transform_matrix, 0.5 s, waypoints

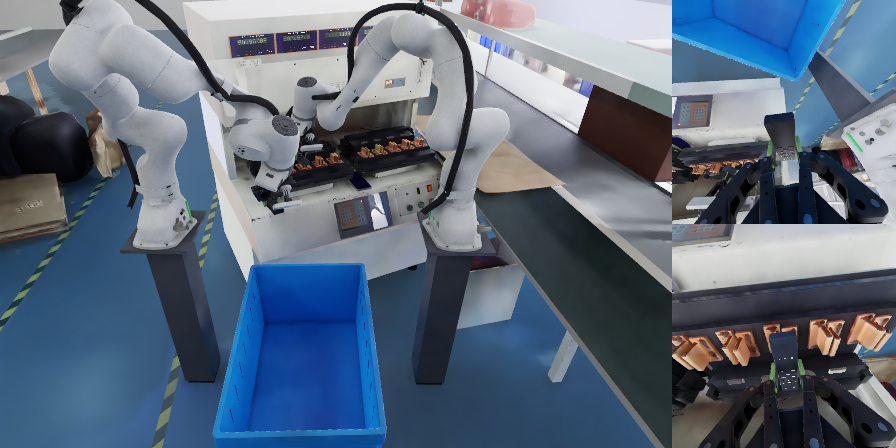R 406 63 82, 29 14 -94, -45 89 0, 35. L -28 119 123, 41 24 -88, -51 86 0, 35. Camera -1183 -102 800, 83 1 -55, 1 -100 0
right matrix: -0.841 -0.454 0.294 0.406 -0.430 0.891 0.145 0.063 -0.328 -0.005 -0.945 0.082; gripper: 0.035
left matrix: -0.756 -0.509 0.411 -0.028 -0.448 0.861 0.242 0.119 -0.477 -0.001 -0.879 0.123; gripper: 0.035

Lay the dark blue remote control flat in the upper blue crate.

right matrix: -0.838 -0.459 0.294 0.405 -0.433 0.889 0.150 0.065 -0.330 -0.002 -0.944 0.095; gripper: 0.000
left matrix: -0.714 -0.588 0.380 -0.073 -0.517 0.809 0.280 0.108 -0.472 0.003 -0.882 0.081; gripper: 0.000
